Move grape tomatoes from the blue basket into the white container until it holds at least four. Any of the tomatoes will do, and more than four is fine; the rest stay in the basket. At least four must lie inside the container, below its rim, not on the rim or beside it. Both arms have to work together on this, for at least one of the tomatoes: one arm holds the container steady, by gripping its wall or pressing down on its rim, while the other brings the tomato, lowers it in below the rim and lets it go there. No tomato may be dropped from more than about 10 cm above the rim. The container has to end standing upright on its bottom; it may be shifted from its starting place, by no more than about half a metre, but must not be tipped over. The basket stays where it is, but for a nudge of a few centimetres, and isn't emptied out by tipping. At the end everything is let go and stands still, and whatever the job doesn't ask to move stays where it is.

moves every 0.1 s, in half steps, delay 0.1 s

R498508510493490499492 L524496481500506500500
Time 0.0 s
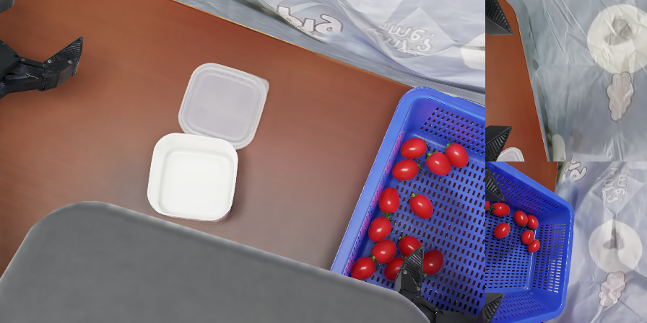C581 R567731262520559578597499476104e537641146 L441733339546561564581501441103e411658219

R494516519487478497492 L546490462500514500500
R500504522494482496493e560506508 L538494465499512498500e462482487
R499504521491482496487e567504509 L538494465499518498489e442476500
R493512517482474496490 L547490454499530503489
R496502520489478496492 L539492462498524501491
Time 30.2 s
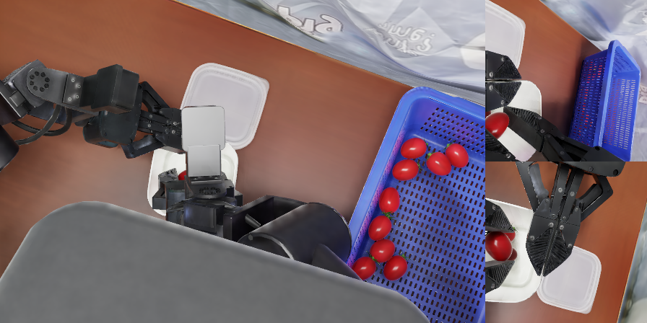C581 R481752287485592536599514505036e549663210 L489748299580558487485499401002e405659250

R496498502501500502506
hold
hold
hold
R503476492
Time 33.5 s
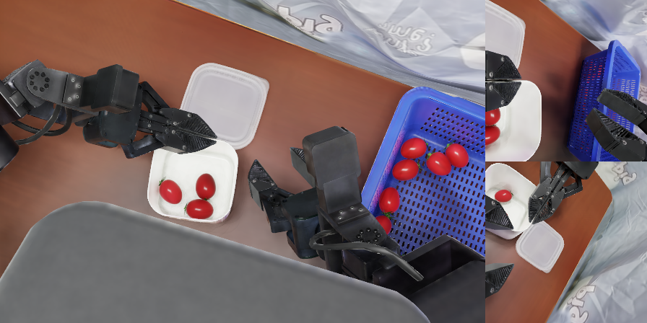C581 R509730288468577555593515533044e567657182 L489748299580558487485499401002e405659250

R577512453496482487500e509480455
R578512445493482486500e510480457
R579510443491484487500e509478460
R578510441489486487500e508478462
R577506439487486487500e510478466
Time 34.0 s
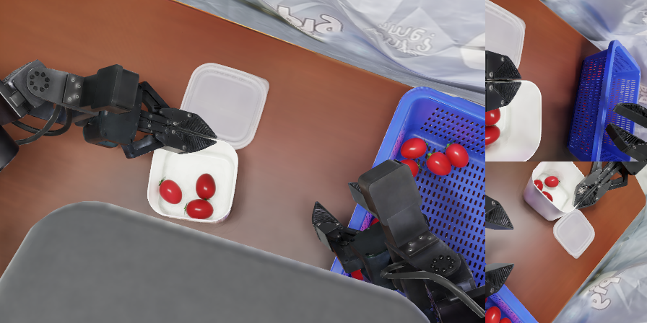C581 R530733275468583545587506550044e569651170 L489748299580558487485499401002e405659250

R572502439487488487500e510480470
R568500444487490487500e509480473
R560500445486492489500e506482477
R551496454489494492500e505484479
R542496463490494494500e505486484
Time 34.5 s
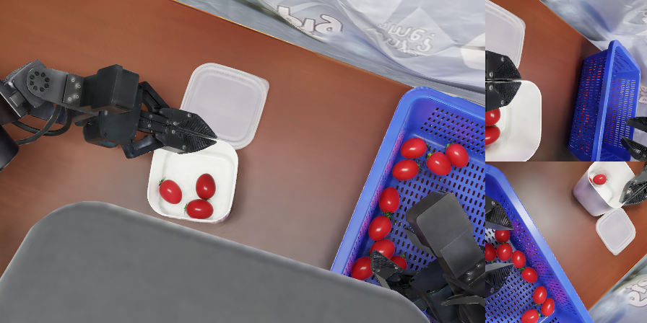C581 R547733261474591532582504558044e571647164 L489748299580558487485499401002e405659250

R529496472493496495500e504492489
R517496485e502494495
R507500492e501498497
R503500496
hold
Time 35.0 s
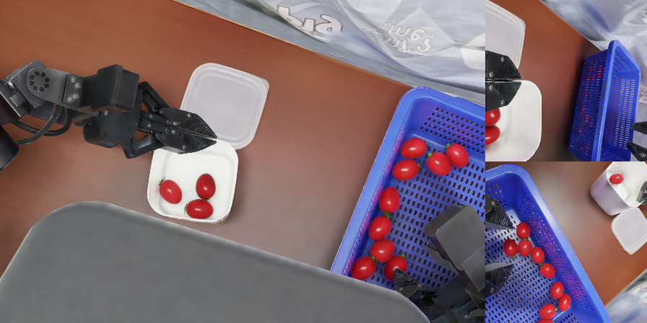C581 R552732256476593528581503559044e572645161 L489748299580558487485499401002e405659250

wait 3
R500530500498490496500
R499560498498480496500
R501558497498482496500
R504560500500484496506
R502568504502482495506
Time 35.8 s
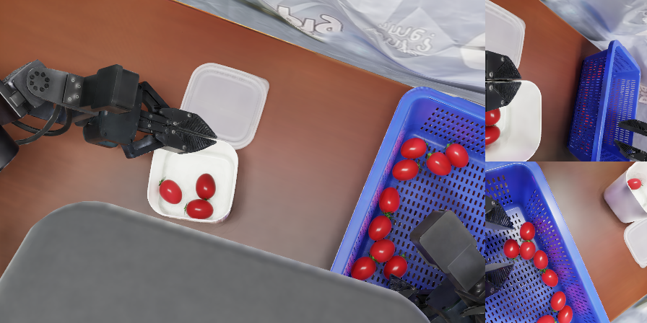C581 R552741255475594524575503567044e574645164 L489748299580558487485499401002e405659250

R502576499500482496505
R500546500499488498500
R499546503
R498560505
R498552501
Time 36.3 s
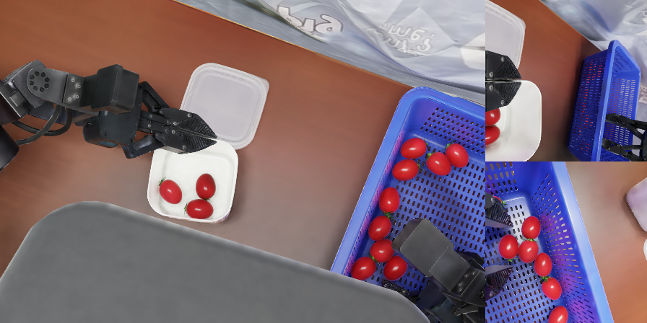C581 R553757255474594522566500575049e574649170 L489748299580558487485499401002e405659250

R499536503
R499532507
R497520504500500500469
R498506505500500500469
R498500505502500499477
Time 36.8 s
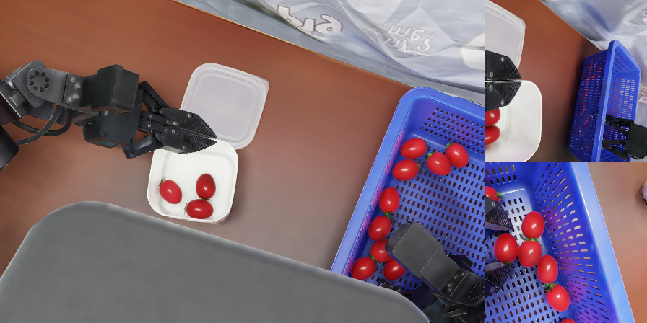C581 R553765255475594521566501575043e572652174 L489748299580558487485499401002e405659250

R497500504502500499484
R496500502500500500484
R496500502500500500484
R489458505501502502490
R482414509499504503490
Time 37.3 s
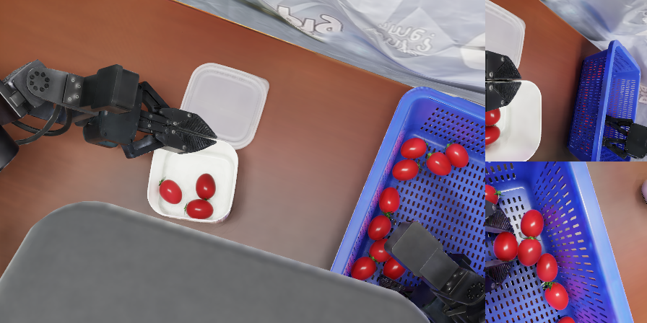C581 R552764256475594522567500575035e572651173 L489748299580558487485499401002e405659250

R477392512499506503490
R475392513499506503490
R465402515500506504490
R462414517501506502490
R474450511
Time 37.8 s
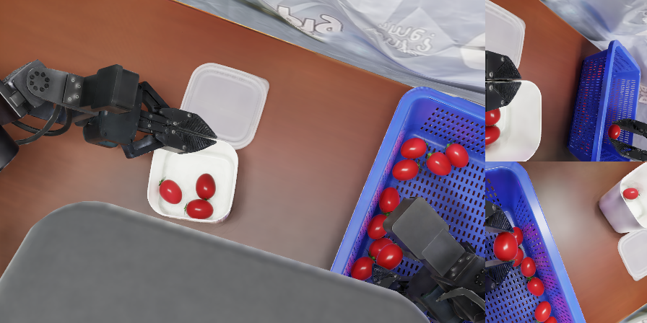C581 R546739258474594522571503571035e573648169 L489748299580558487485499401002e405659250

R486482507
hold
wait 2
R475492513499502503490
R447486524
R441482530
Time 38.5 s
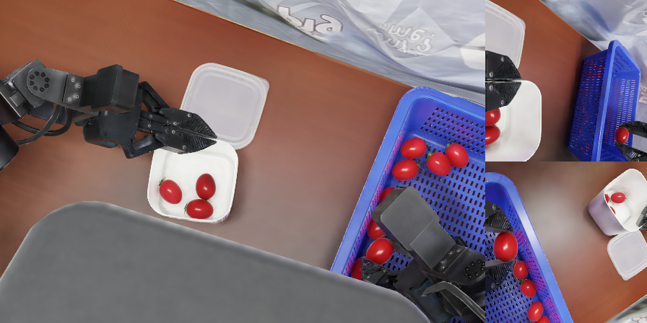C581 R540735260474594521572504569035e572650171 L489748299580558487485499401002e405659250

R440486528501504502490
R436488530499506503490
R425488533501504506490
R456492524
R457496521501504502490
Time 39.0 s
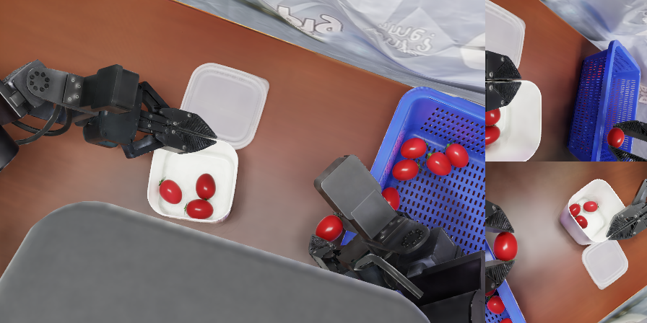C581 R526732266472593522574506567035e565656178 L489748299580558487485499401002e405659250

R446498527498506501490
R425494533500504504490
R456496524
R457502521501504502490e453514519
R448506526498506501490e439516526
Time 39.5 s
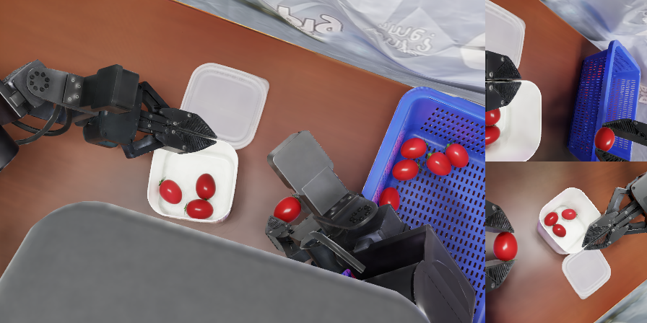C581 R513731272470593523576508565035e557661186 L489748299580558487485499401002e405659250

R421506526496504506490
R455504518
R461512520501504502490
R452524524500506500490
R434526524497506504490
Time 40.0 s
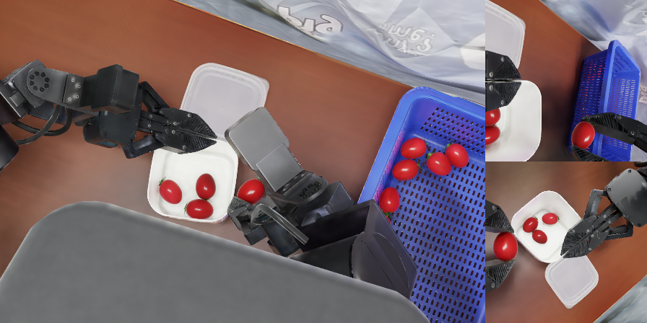C581 R500734279471593524579509561035e543664192 L489748299580558487485499401002e405659250

R458516514
R465524515499504503490
R462540521501506502490
R446550518498506505490
R468532507
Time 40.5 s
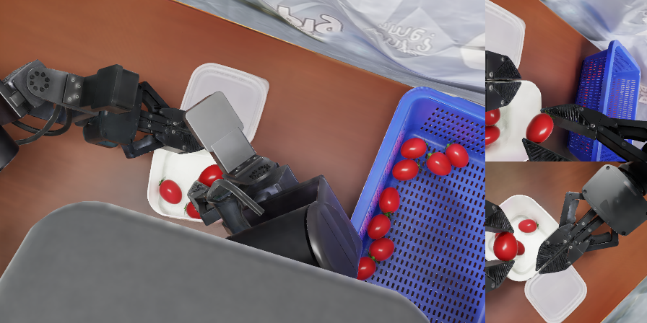C581 R488741284469592524581512557035e532664197 L489748299580558487485499401002e405659250

R485534514499504498490
R470548520498506501490
R482536513
R495528516
R484532513
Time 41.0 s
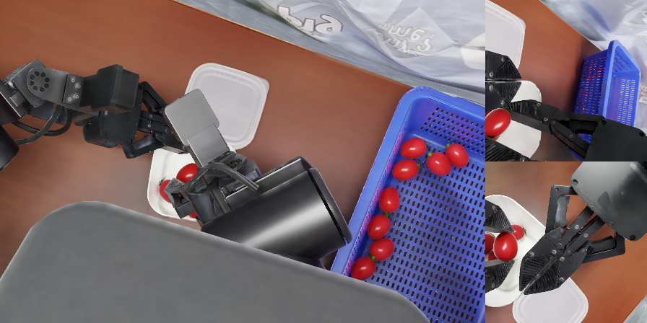C581 R481751286468592523583515554035e534664204 L489748299580558487485499401002e405659250

R492524506502500499514
R501508506502500499509
R503502501500500500507
hold
hold
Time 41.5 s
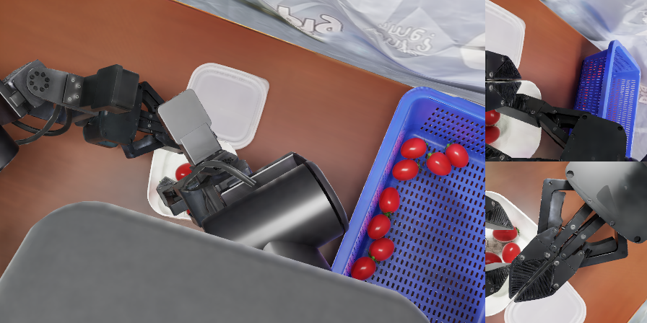C581 R479754287468592524583514554043e535664207 L489748299580558487485499401002e405659250

hold
hold
R512476483
R521450467
R527432451
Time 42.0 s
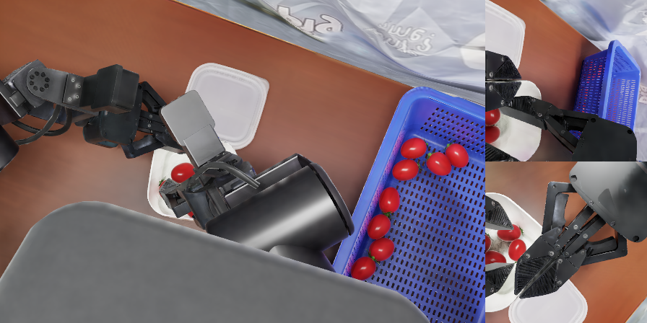C581 R481751286469592524583514554043e537664205 L489748299580558487485499401002e405659250

R528424444
R530422443e545498451
R530420445e543494456
R525454470
R506484490
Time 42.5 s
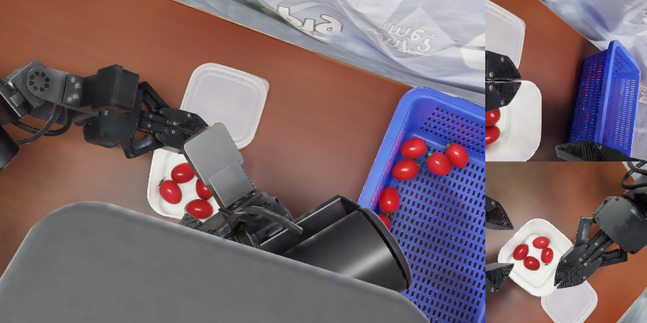C581 R488733273468592524583514554043e545664194 L489748299580558487485499401002e405659250

R500500496
hold
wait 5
L500500500500500500525
L500500500500500500525
L501500502500500500520
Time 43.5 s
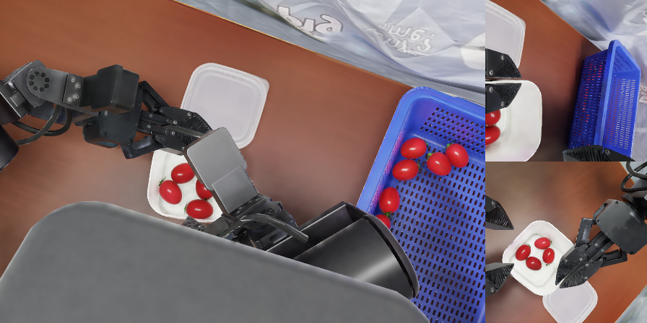C581 R489732272468592524583514554043e546664193 L489748299580558487485499401006e405659250

L501500502500500500507
hold
hold
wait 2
L498472501
L496446500
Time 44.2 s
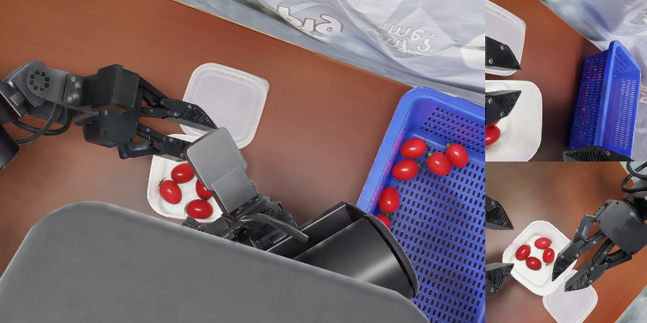C581 R489732272468592524583514554043e546664193 L490747299580559487485498401025e404659249

L475428504
L456426502
L445428505501500502515
L442430504501500502515
L462460501501500502511
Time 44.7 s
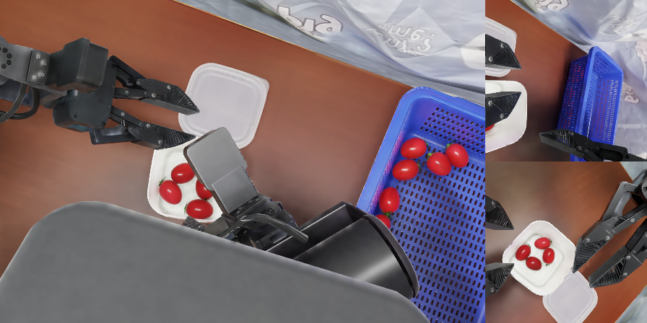C581 R489732272468592524583514554043e546664193 L483729301581558487486499401032e393653244

L483490497
L496502496
hold
hold
hold
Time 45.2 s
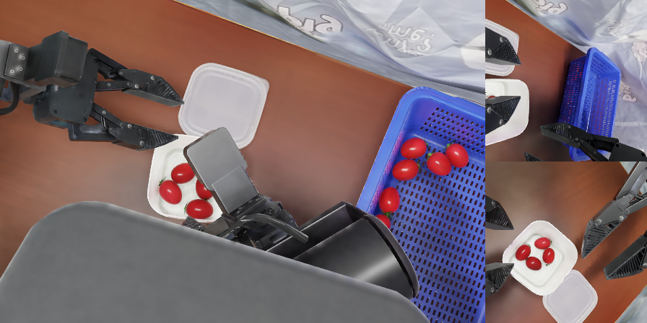C581 R489732272468592524583514554043e546664193 L480726301580558487485499401040e389650243

hold
hold
hold
hold
hold
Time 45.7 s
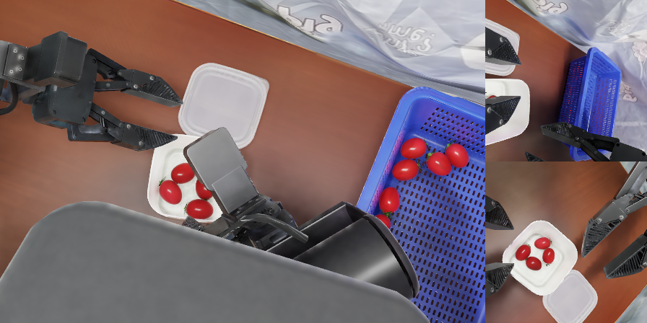C581 R489732272468592524583514554043e546664193 L479726301580559487485499401040e389650243

hold
hold
hold
hold
hold
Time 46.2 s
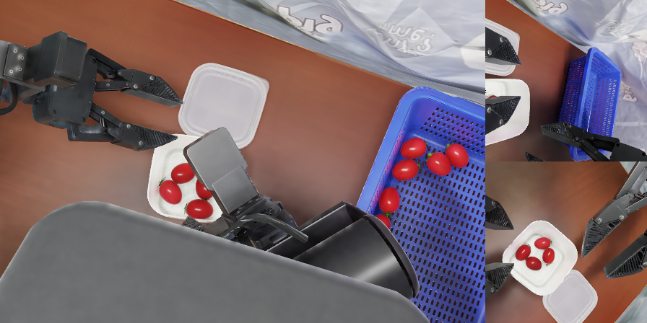C581 R489732272468592524583514554043e546664193 L479726301580559487485499401040e389650243

done
